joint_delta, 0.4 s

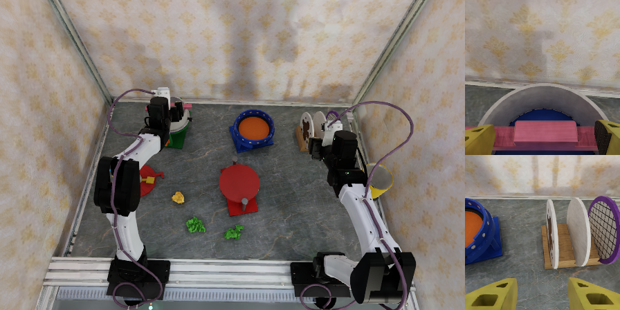R joints 1 72 54 -14 -1 -1, 398 -295 230, 85 3 -52, 3 -100 0, 32. L joints -4 115 81 10 -12 -3, 590 260 170, 91 9 -41, 10 -99 1, 73. Camera -108 11 995, 50 -1 -87, 1 -100 2

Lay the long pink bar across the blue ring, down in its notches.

R501502500499501501501 L499500496503496501495
